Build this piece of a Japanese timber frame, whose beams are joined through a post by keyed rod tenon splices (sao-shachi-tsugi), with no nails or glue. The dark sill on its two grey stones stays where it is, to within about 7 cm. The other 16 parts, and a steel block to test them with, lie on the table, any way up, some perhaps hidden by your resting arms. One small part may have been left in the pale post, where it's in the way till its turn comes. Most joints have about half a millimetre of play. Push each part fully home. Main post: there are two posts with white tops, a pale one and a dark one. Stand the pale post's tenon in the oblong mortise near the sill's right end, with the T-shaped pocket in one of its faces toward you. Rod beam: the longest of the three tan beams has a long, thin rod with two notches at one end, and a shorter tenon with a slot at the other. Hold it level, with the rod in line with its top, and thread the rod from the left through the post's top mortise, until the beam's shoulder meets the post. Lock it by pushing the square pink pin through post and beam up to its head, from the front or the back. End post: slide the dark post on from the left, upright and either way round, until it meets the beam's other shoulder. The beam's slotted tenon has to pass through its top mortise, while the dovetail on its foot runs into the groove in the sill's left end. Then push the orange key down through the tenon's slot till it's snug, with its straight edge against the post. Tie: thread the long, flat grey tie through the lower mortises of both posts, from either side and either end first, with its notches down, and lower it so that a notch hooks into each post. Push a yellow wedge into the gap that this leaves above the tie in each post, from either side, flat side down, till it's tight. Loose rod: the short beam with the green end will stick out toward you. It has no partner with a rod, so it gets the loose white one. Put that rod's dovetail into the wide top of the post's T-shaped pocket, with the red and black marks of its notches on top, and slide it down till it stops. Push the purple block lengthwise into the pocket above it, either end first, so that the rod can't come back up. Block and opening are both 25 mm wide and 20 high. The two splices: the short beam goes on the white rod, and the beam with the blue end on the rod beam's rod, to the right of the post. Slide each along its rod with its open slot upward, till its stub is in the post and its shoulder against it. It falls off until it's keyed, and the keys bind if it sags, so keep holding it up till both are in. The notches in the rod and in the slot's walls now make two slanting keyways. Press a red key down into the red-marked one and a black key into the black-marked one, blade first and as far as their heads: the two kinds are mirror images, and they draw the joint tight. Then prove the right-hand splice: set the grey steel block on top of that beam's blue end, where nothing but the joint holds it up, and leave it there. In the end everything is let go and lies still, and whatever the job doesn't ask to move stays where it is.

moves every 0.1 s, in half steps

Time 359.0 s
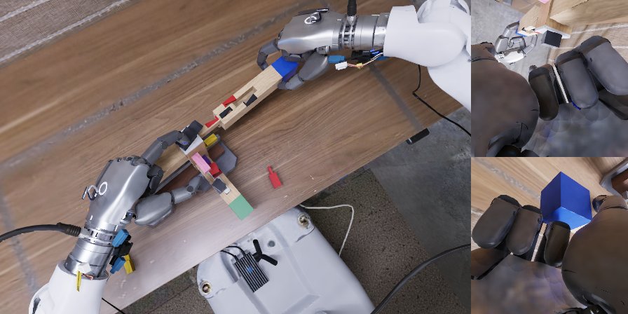C578 R520646324459586471560502420034e621614252 L479626275575553539469476592056e450617137

R487502488
R487502488
R489502488
R489502488
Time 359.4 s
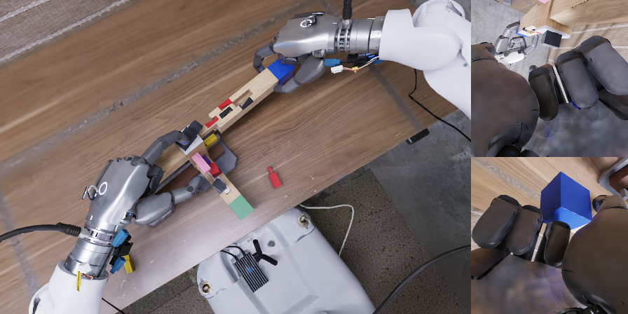C578 R518646322459586471560502420034e621615251 L479626275575553539469476592056e450617137

R487502488
R487504488
R487502488
R487502488
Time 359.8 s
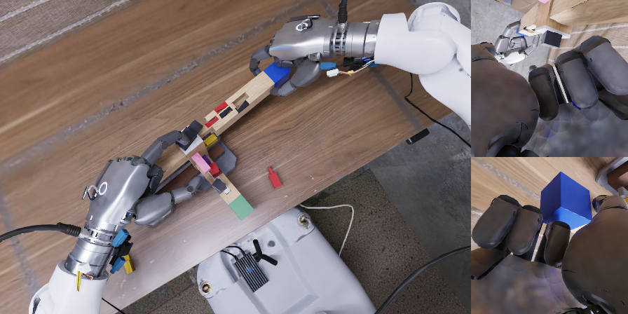C578 R516646320459587471560502420034e620616251 L479626275575553539469476592056e450617137

R487502488
R487502488
R487502486
R487502488
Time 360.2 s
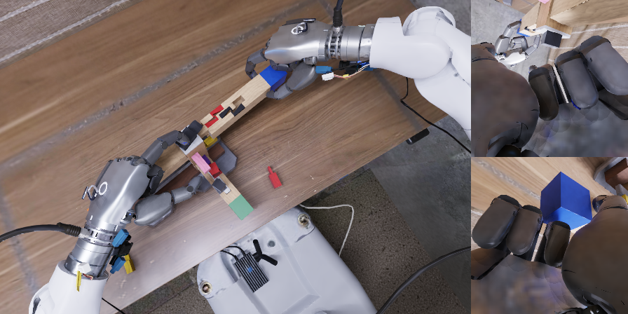C578 R514646319459587471560502420034e620616250 L479626275575553539469476592056e450617137

R490502490
R494502493
R497502496
R497502496
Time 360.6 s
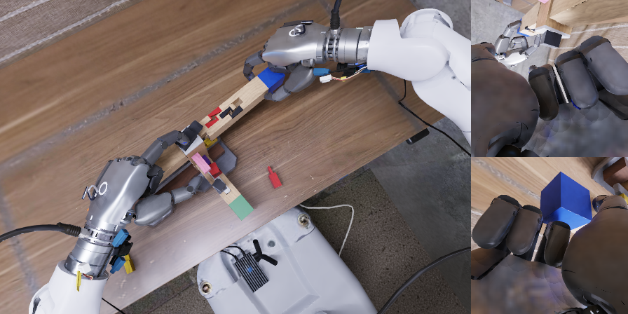C578 R513646318459586471561502420034e619617250 L479626275575553539469476592056e450617137

R498502498
hold
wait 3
R500502498498500502490
R498502498
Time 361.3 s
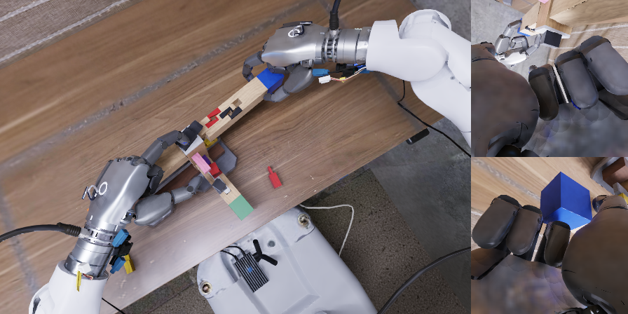C578 R512646317459586471561502421034e619617250 L479626275575553539469476592056e450617137

R495500497
R495500497
R495498495
R495498495
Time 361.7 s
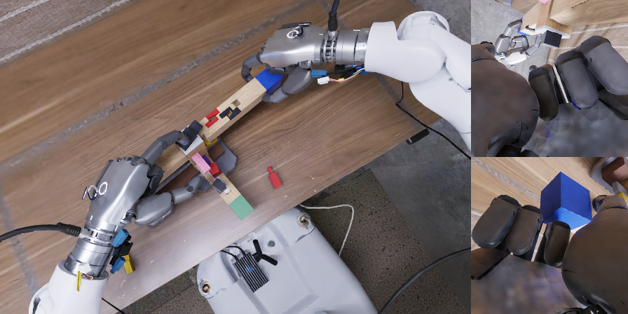C578 R512646317458586470561502420034e619617249 L479626275575553539469476592056e450617137

R495500495
R495502495
R494500493
R492500493
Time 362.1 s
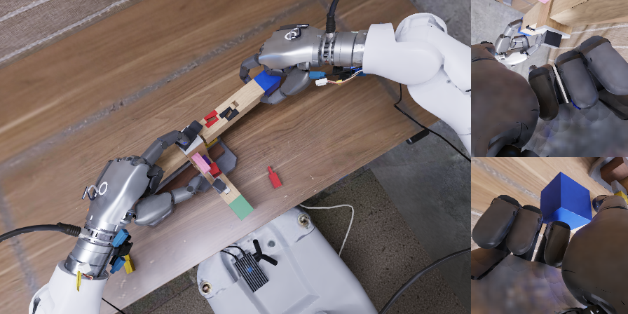C578 R511646316458586471561502420034e619618249 L479626275575553539470476592056e450617137

R492500493
R494500493
R494500491
R492500491
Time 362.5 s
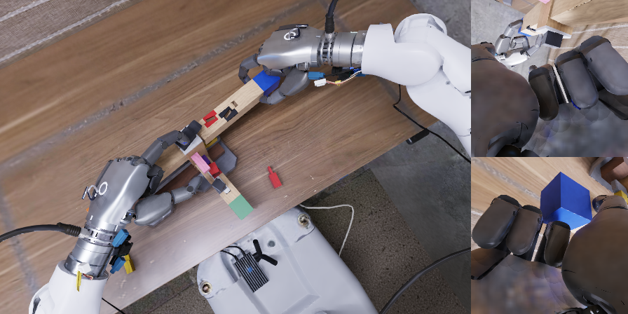C578 R510646316458586471560502420034e618618249 L479626275575553539470476592056e450617137

R500500500
hold
hold
hold
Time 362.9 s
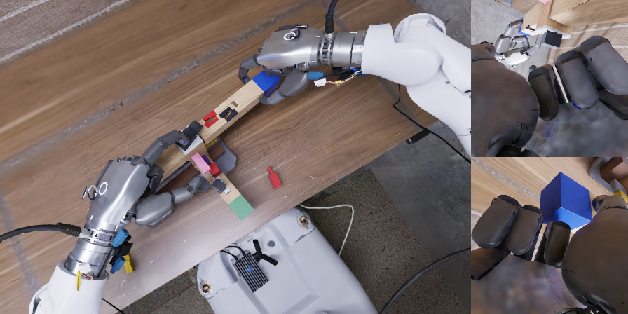C578 R510646316458586470561502420034e618618249 L479626275575553539470476592056e450617137

hold
hold
hold
R500498498
R497498496
R497498496
R497500496
hold
R498500498
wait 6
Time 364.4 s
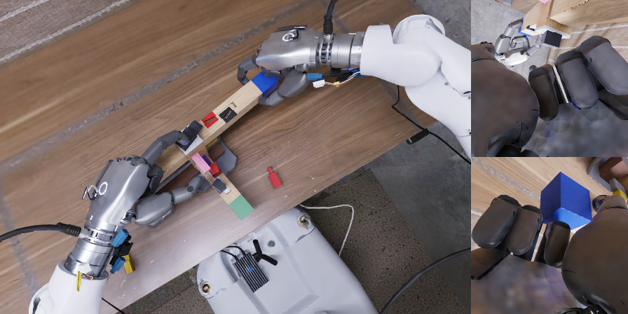C578 R510646315458586470561502420034e618618249 L479626275575553539470476592056e450617137

hold
hold
R498500498
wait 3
R490500490
R487500488
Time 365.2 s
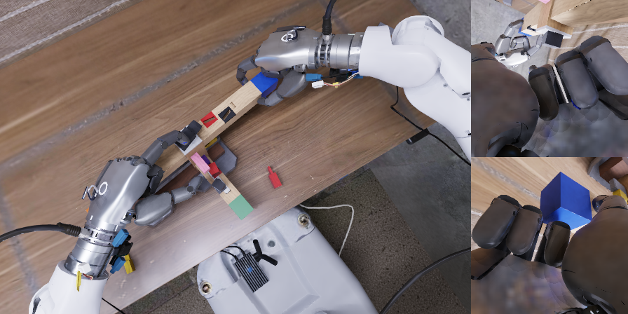C578 R509646315458586471560502420034e618618249 L479626275575553539470476592056e450617137

R487500488496496503490
R490498490493488506490
R492498489495486505490
R494498489500496502490
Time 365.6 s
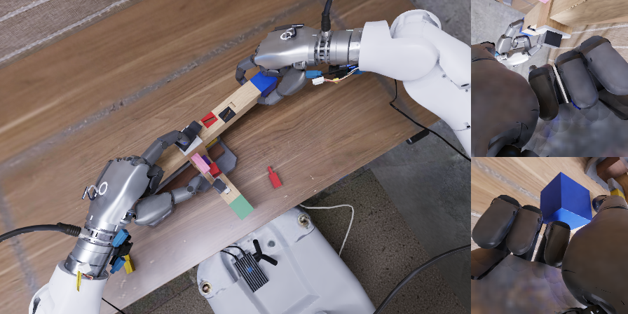C578 R509646315458585468563501422034e617617251 L479626275575553539470476592056e450617137

R494498489
R494498489
R494498491
R496498493
R500500500500500500490
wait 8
R498498498
hold
hold
hold
hold
L505502505498500502500e503504504
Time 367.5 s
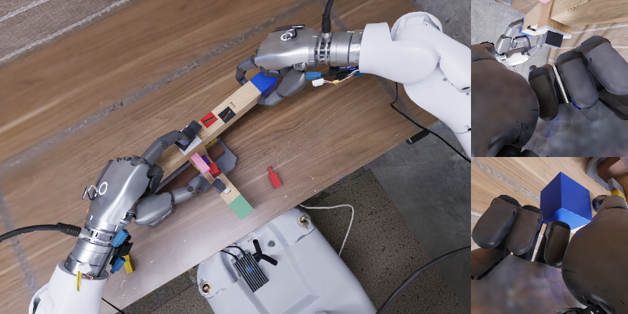C578 R509646315458585469562501422034e617617250 L479626275575553539470476592056e450617137

L514506518493498506500e513514512
L523504532488496511500e527528521
L523494542486492511500e541538528
L511480545488484509500e550544532
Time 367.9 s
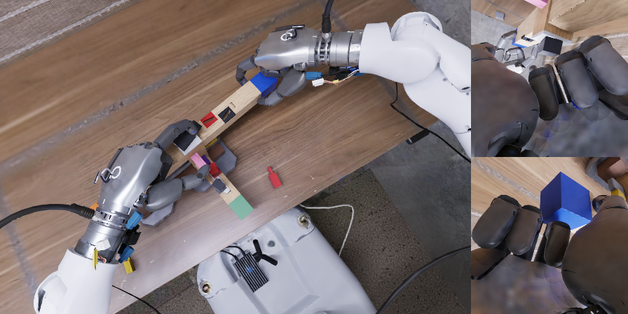C578 R509646315458585469562501422034e617617250 L482628281568564536467482593056e455622142

L492468540487478505500e556544533
L476458530485474499500e558540533
L465454520489472494500e554534532
L467458509492476491500e546526523
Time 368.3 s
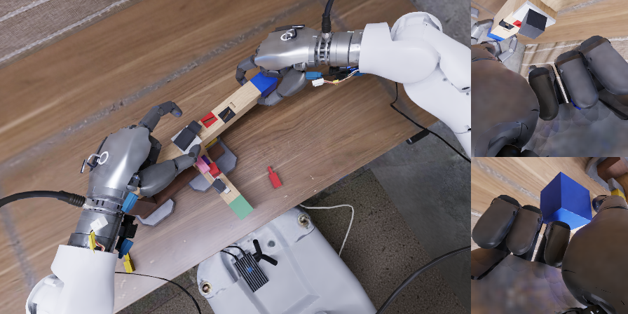C578 R509646315458585469562501421034e617617250 L477623287561568541451492587056e465629147

L478474503496486493500e530516514
L492486500499494496500e514506507
hold
hold
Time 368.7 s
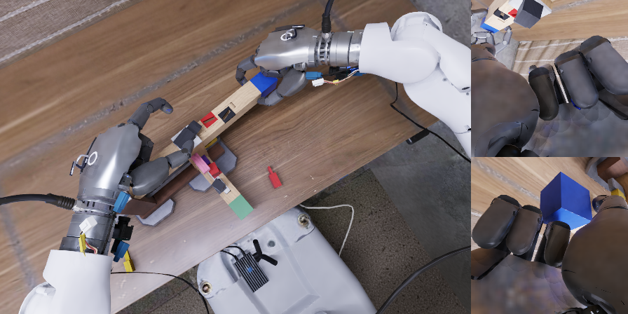C578 R509646315458585469562501421034e617617250 L475620287560567543447493585056e468631149

hold
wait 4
L497504495496490501494
L493506487492478502494
L500504480490470502500
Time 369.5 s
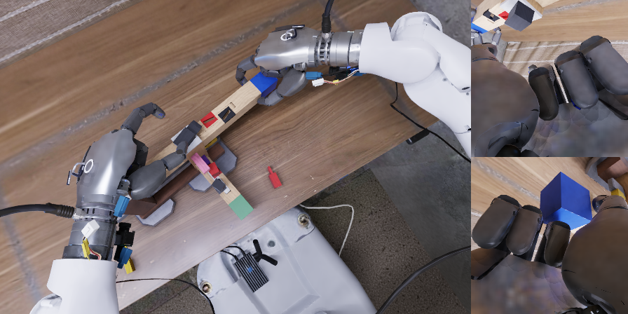C578 R509646315458585469562501421034e617617250 L471621285554570547437496578052e470632147

L505504476490468502500
L509506476490468502500
L512510477490468502500
L515514483492476502500
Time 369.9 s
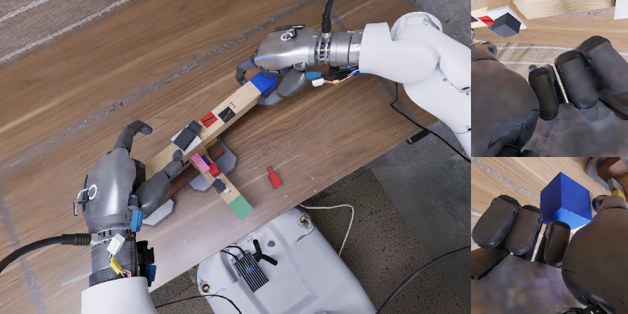C578 R509646315458585469562501421034e617617250 L469623281539575554420499559052e475634147

L520516490494486499500
L513514495496492499500
L510508498498494500500
L506502499
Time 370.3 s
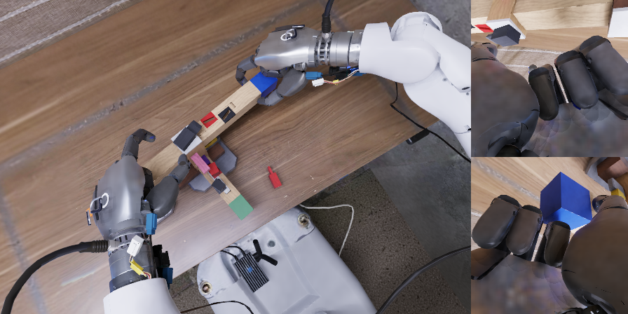C578 R509646315458585469562501421034e617617250 L470625279535577554416501553052e477635147

L508500500
L505498503
hold
hold
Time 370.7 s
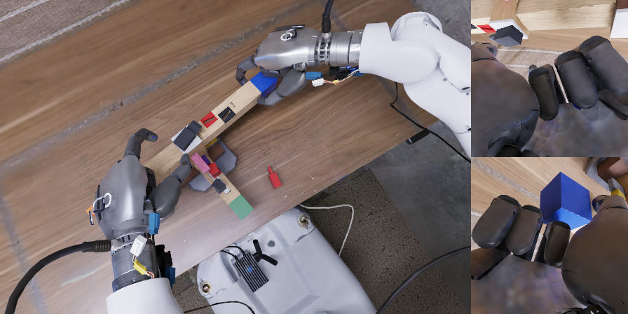C578 R509646315458585469562501421034e617617250 L471625279535576554416501554052e477635148

hold
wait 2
L510522518502506500488
L520540537504512499488
L515542532502508500500
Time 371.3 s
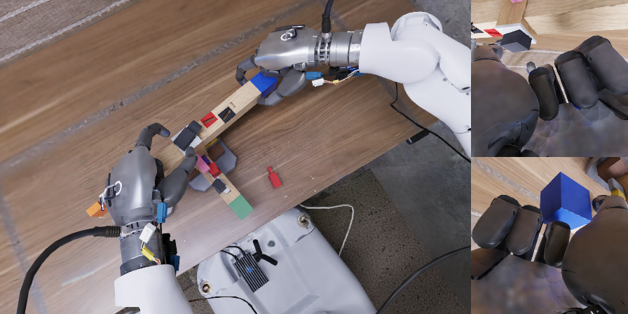C578 R509646315458585469562501421034e617617250 L474629284538575554419499558039e479636148

L507536523
L513534522
L517526513
L511516506
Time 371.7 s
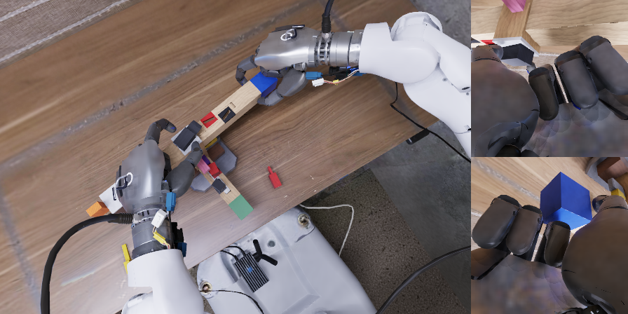C578 R509646315458585469562501421034e617617250 L475634287537575554419499558039e481636149

L505508503
L502506502500502498461
L504504501500502498461
L498502500500500500483
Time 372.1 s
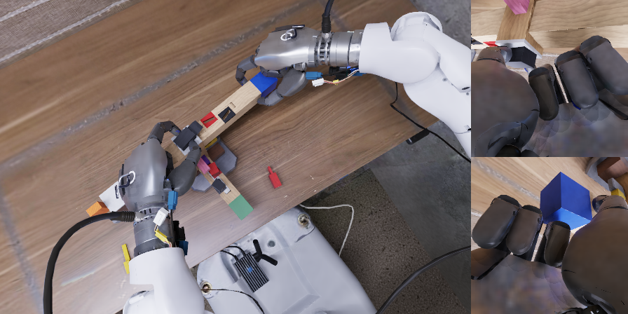C578 R509646315458585469562501421034e617617250 L476635288538575554419500559020e481636149

L498502498500500500483
L498502498500500500483
L498492498
L498482500
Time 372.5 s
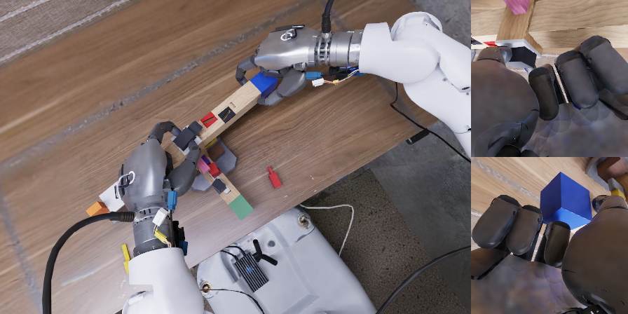C578 R509646315458585469562501421034e617617250 L476634288539575553419500559020e481636149

L500474500
L500468502
L502468502
L500468500
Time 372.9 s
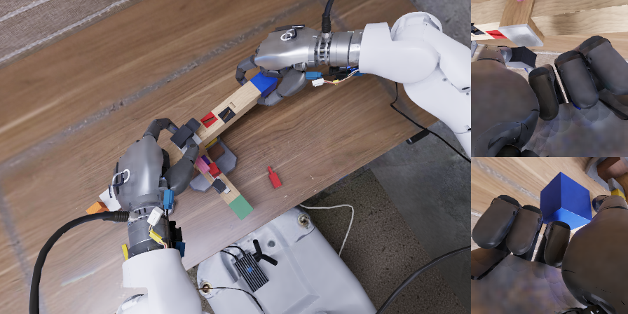C578 R509646315458585469562501421034e617617250 L476629288539575553419500559020e480636151

L502478500
L502490502
hold
hold
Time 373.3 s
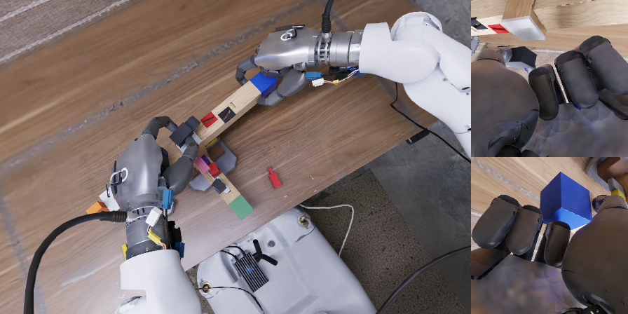C578 R509646315458585469562501421034e617617250 L476628288539575554419500559020e478635152

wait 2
L505496503499508513490
L509496506497516525490
L513496512496524538490
L515496513495530544490
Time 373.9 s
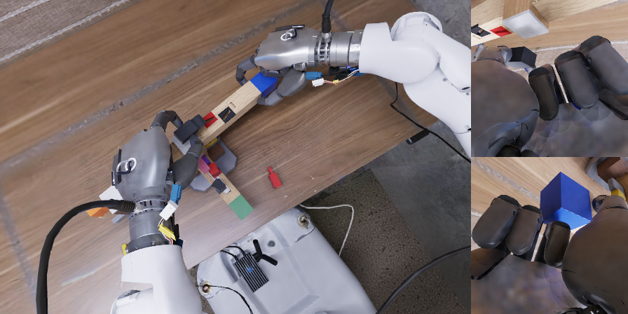C578 R509646315458585469562501421034e617617250 L479627289530583547429487569020e472632153

L517494515494534550490
L515492515493536555490
L518492517493536557490
L516492517495536556490
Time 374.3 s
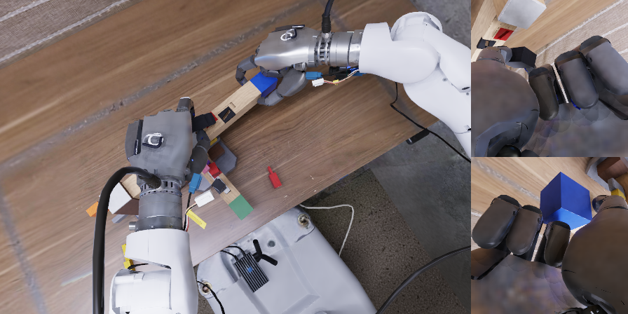C578 R509646315458585469562501421034e617617250 L483626292508592539457468584020e459624157

L518492517493538557490
L516492517493536557490
L516488519495536556490
L518490519493538557490
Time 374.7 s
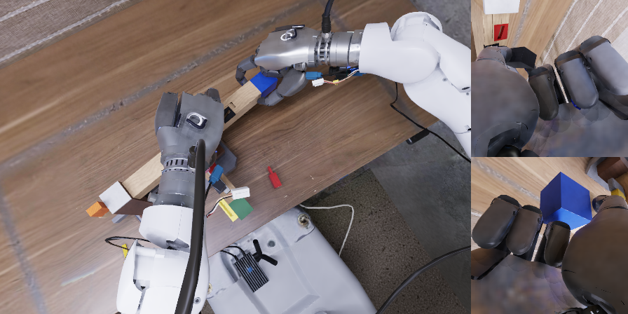C578 R509646315458585469562501421034e617617250 L487625295482591536495463593020e450614164

L518490519493536557490
L516486519495536554490
L520488518495538554490
L519488521495536556490
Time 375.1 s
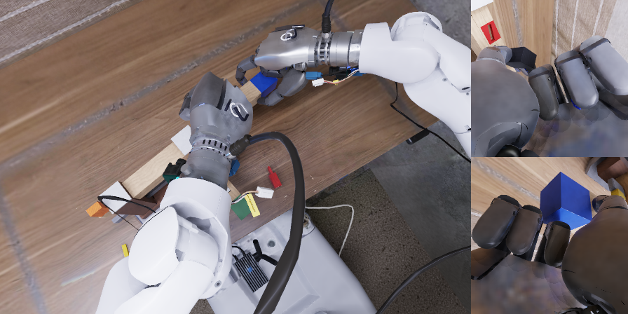C578 R509646315458585469562501421034e617617250 L491624298457581540532472591020e446603174

L521486520495534552490
L522488518494534548490
L515496513497524535490
L512506510499516525490
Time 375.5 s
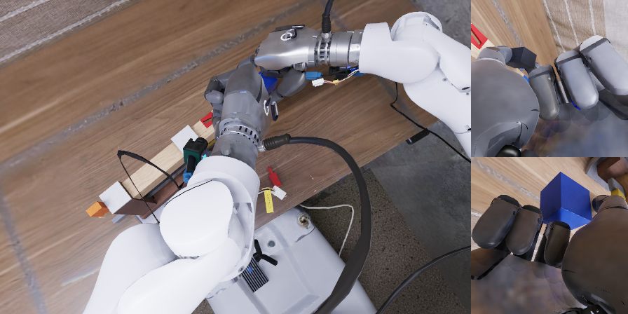C578 R509646315458585469562501421034e617617250 L494624301444568547555488583020e445594183

L509514504497512515490
L509512502498508509490
L503504504
hold
